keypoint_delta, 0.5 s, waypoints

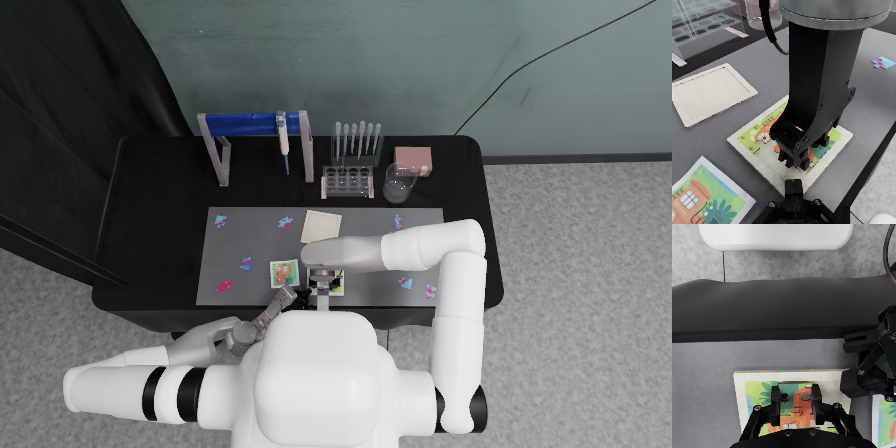R -25 1165 276, 0 100 0, -100 0 0, 28. L -75 1168 258, 63 47 62, 70 0 -72, 0. Camera 1186, 1 93 38, 100 -1 0

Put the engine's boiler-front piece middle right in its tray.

R500500500515501499485501500 L500500500500500500500500500
